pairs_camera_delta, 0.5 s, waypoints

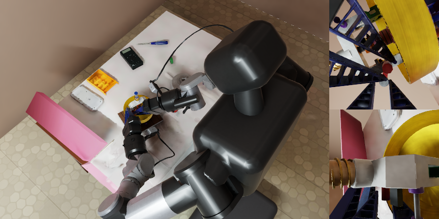R -131 17 1188, -87 21 44, 47 15 87, 20. L -164 7 1177, -20 -75 63, -35 65 67, 22. Camera 1153, -1 -50 -86

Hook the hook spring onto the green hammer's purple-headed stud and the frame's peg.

R: position x=+57 y=-14 z=-17 rotation rx=+0.9 ry=+1.3 rz=-1.8 grip=-1 | L: position x=+2 y=+28 z=-21 rotation rx=-0.1 ry=+1.8 rz=-5.6 grip=+1
